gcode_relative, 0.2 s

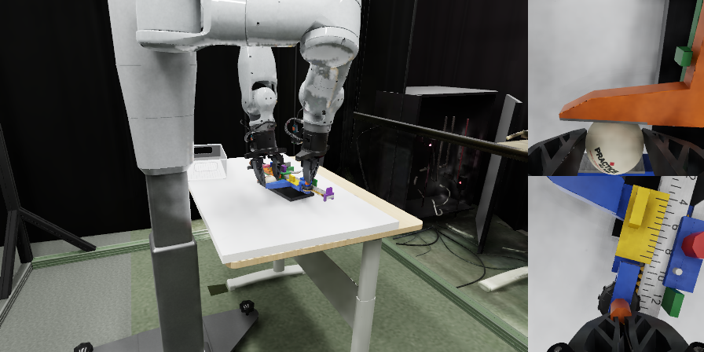R 389 -41 89, -3 13 -99, 90 44 3, 0. L 303 70 59, 5 -26 -97, 98 19 0, 39. Camera -75 -883 422, 33 89 -32, 94 -35 0

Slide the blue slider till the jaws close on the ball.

T1 G91 G1 X0.1 Y-0.4 Z0.0
T2 G91 G1 X0.0 Y0.0 Z0.0 A0.0 B0.0 C0.0 S36.1
